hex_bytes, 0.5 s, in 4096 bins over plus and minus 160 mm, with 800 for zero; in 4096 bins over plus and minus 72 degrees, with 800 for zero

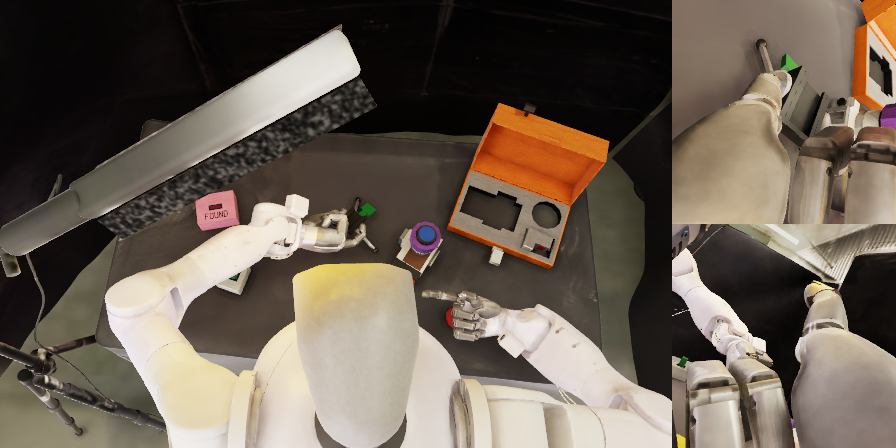R 223 1085 229, -69 -72 -1, 72 -68 -14, 83, tips -50 -57 200, -49 -155 197, -18 -80 97, 2 -80 89, 20 -86 80. L 31 1190 453, 61 30 73, 77 2 -64, 42, tips -43 78 198, -41 132 199, -16 78 99, 5 79 94, 23 83 83. Camera 1272, -1 94 34, 100 1 0

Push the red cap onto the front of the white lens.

8EF81E4CCA99AC95702F080F7DB80480E82280780080080080080080080080080079D7D778B7D98028085887F37E88057F681C803800800800800800800800800800
